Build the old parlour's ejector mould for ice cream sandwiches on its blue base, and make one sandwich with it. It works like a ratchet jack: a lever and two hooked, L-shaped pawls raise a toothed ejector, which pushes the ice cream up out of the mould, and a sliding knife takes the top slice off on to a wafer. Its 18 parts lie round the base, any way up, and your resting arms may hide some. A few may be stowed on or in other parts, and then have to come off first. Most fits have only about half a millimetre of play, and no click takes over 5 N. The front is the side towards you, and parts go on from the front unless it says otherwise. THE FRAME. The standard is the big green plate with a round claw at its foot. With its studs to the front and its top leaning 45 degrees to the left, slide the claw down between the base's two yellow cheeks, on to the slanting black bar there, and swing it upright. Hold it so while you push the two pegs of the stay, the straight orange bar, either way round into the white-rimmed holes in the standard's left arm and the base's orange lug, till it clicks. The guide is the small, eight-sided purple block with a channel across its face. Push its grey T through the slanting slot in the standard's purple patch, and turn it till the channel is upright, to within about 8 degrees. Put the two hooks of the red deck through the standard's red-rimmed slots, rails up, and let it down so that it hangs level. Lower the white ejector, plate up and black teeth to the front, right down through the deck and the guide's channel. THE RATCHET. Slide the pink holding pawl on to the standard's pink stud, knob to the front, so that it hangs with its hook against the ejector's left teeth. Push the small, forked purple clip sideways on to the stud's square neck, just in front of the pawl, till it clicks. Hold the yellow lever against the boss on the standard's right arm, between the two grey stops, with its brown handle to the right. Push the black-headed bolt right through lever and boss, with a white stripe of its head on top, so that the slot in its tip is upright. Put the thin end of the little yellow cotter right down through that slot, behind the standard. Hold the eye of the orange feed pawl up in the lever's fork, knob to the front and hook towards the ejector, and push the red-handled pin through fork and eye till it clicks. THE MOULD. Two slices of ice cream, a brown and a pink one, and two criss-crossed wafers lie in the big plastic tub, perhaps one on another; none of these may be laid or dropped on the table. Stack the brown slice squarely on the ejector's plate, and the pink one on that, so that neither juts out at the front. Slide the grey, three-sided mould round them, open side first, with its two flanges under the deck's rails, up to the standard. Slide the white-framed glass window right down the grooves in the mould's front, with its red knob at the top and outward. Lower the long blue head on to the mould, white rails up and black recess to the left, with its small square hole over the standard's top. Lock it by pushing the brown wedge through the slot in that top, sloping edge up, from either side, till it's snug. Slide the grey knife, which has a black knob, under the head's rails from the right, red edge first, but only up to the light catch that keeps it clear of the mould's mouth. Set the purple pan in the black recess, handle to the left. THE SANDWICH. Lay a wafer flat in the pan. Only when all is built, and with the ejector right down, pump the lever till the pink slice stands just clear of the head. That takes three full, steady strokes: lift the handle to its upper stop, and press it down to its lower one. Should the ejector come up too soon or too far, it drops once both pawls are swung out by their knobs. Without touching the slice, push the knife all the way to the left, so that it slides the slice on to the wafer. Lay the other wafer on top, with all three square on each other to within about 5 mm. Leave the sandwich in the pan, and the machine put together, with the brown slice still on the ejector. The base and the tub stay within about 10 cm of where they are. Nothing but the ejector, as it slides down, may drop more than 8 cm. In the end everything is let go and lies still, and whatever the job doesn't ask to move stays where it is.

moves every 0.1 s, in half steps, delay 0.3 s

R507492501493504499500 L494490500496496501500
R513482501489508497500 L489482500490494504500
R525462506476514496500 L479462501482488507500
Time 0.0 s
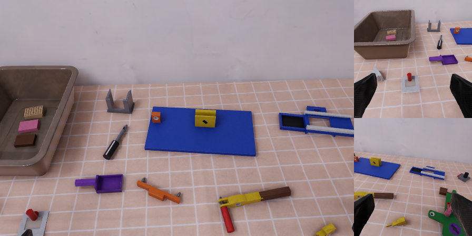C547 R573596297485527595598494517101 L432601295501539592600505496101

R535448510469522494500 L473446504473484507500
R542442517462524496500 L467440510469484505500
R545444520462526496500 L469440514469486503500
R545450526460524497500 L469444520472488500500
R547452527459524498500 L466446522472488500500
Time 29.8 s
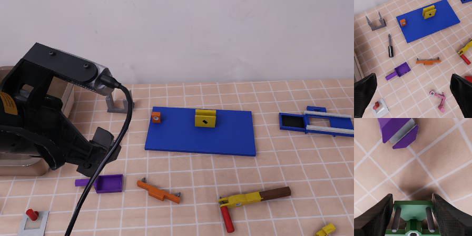C547 R628631336482598504579517442050 L467578318527581551588501452101

hold
hold
hold
hold
hold
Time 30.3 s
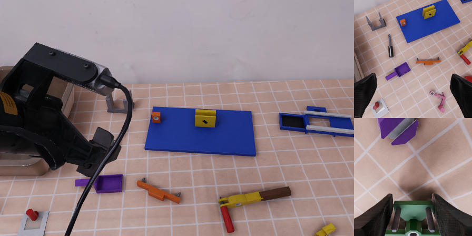C547 R628631335482598503580516442050 L467578318527581551588501452101

hold
R501488501506500497490 L501504504501510510460
R501476501509500494490 L504506510504520518460
R496454507523502486490 L507514518505538537460
R496432516537504480490 L510518527507552550472
R481434532540508480490 L510522533505562557485
R466442548535510485490 L510524533505566559500
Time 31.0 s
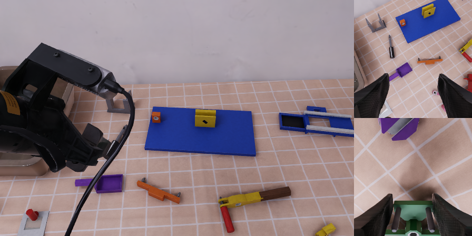C547 R627630334482598503581516443050 L467578319526582551584506447060

R444460558526516492490 L510526533504568558500
R427472563518518499490 L511526531502568559500
R419478563516522504490 L513528533501570558500
R416480560514522506490 L513528533501570558500
R413478555514522509490 L510528533498570558500
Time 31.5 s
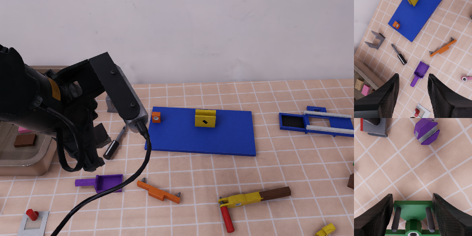C547 R621621339492597521580519443050 L470583326515588546546535418039

R413478552514522509490 L511528531498570558500
R408476549514522509490 L511530531495568558500
R405476546515522510490 L511532531495568558500
R402474543514522511490 L511532531494568557500
R401474539514520511490 L511532531493570558500
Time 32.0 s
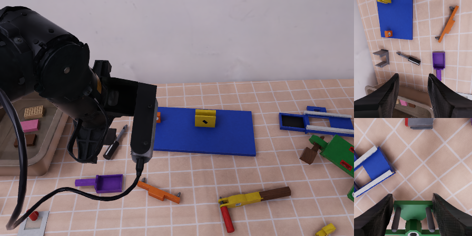C547 R602620349491596526573524436050 L472588333502591542485542410039

R398472533514520514490 L513532530490570558500
R398470531514520514490 L511532528490570558500
R401470525514518514490 L506522517491546540500
R404472522514518514490 L500512508494524523500
R411472518514516514490 L497504500496506510500
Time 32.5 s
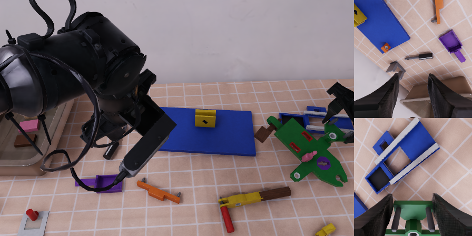C547 R580618355487594531562532429050 L476594340488590542432523431039

R415472514513516516490
R415472511511516517490 L497502497
R412472508511516517490 L496502499
R405474501510514516490 L496502499
R400476492508512517490
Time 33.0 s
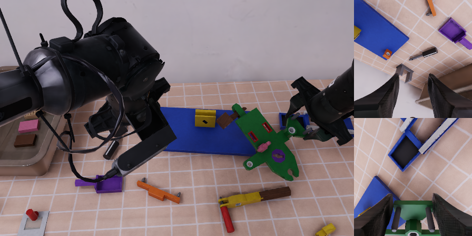C547 R560616356482592535552539424050 L477596342484589542420513442039

R397482484507508513490
R400486478506506511490
R408490475506504509490
R415492474507502507490
R418494471506500506490
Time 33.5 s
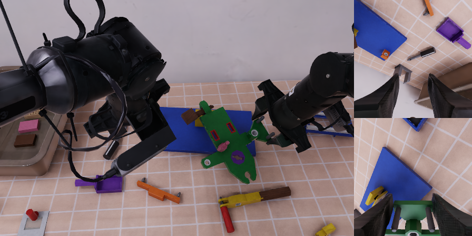C547 R541615352477590536544543421050 L477597342482590541419511442039

R421494471506500506490
R418496466504500507490
R417498461506500509490
R442498476504500507490
R469496494506502506490
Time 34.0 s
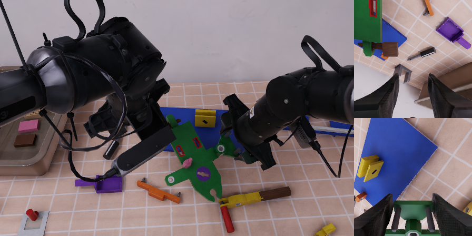C547 R524616343475591534545542421050 L477597342482590541419511442039

R489494508507502504490
R494492511507502504490
R493492510506502506490
R491492511506502506490
R493492510504502504490
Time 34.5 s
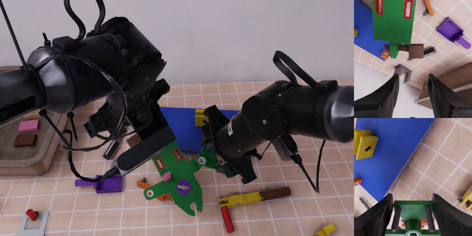C547 R516617338474590534545543422050 L477597342482590541419511442039

R494494506
R497496503
R497498503
hold
hold
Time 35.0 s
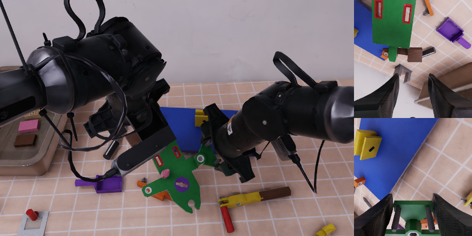C547 R515617339473589536544545422050 L477597342482590541419511442039

hold
L499514507
L496530516499500499500
L494540520
L493542518
L493538516
L493530513
L493522510
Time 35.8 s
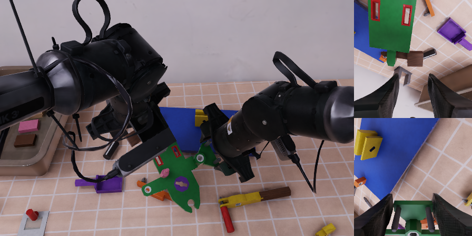C547 R515617339473589536544545422050 L476600343482590540419510442039

L493518510
L493520510
L493522510
L491524508
L493520507
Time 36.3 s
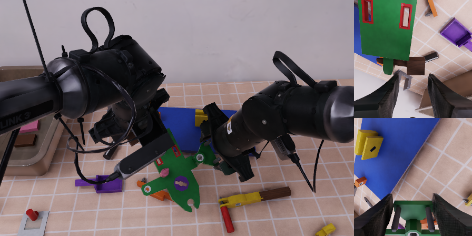C547 R515617339472589536544545422050 L476605345482590540419510442039

L494514506
L493510504
L494508503
L494506503
L494506503499498499477
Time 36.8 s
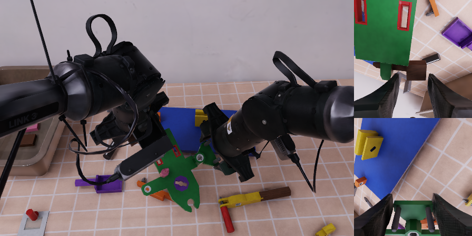C547 R515617339472589536544545422050 L475607346482590540419509443039

L496506501499498499477
L496506501499498499490
L497504500499498499492
L497504500499500499492
L497504500499500499492
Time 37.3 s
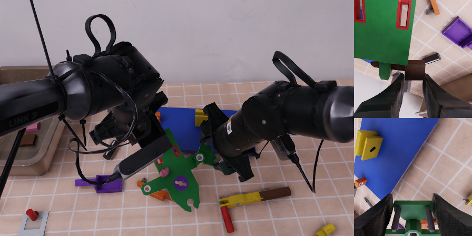C547 R515617339473589536543545422050 L475608346482590540419510442025

hold
hold
hold
hold
hold
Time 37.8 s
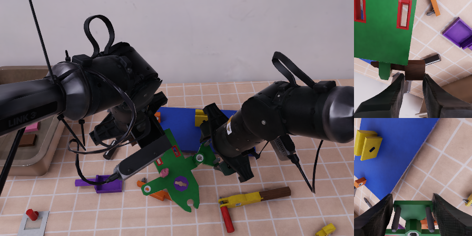C547 R515617339473589536543545422050 L475608347483590539419510442025

hold
L493500496
L487500493
L486500491
L485500490
L482498490
R504498501 L482498490
R506498503 L477498489
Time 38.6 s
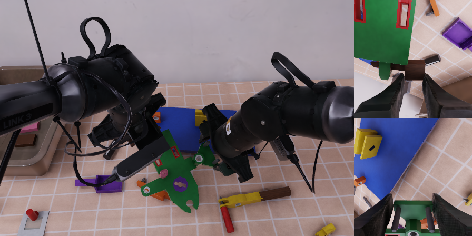C547 R514617339472589536544545422050 L475609346485590540419511443025

R506498503 L476498487
R506498503 L473496487
R507498504 L470496484497496506490
R507498504 L466496483497496506490
R508500506 L466498483496496507490
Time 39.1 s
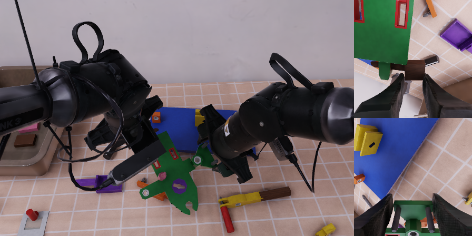C547 R513617338472589536546545423050 L473609345486590541419513444025

R510500504 L462498481496496507490
R511502506 L459500479496496510490
R511502506499506501490 L459500479496496510490
R514502506499508501490 L462500481494498511490
R517502509499508501490 L463498483494498511490
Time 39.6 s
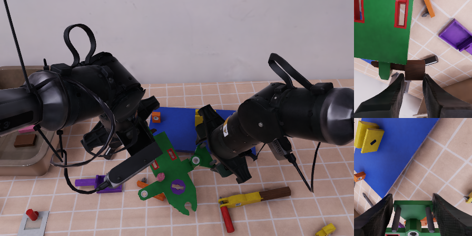C547 R513616338472589536547546424050 L473609344488590542419516444025

R517502509499510501490 L465498484494498511490
R517504509497510500490 L465500484493498513490
R518504507496510501490 L466500486493498513490
R518504507496510501490 L466500486493498513490
R518504507497510500490 L466500486493498513490
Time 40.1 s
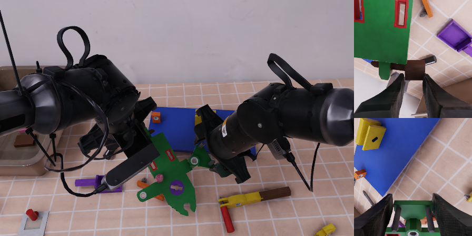C547 R512616338471589536548546425050 L472609344489590543419517443025

R518504507497510500490 L466500486493498513490
R518504507497510500490 L473498490491500514490
R518504507496510501490 L482496496490500518490
R518504507496510501490 L487494501489502520490
R518506507497508500490 L493496501489502520490
R514506503497506500490 L496496501489502520490
R497504494 L508492509494502514490
R490504490 L518488510497504508490
R490504490 L521486510499506507490
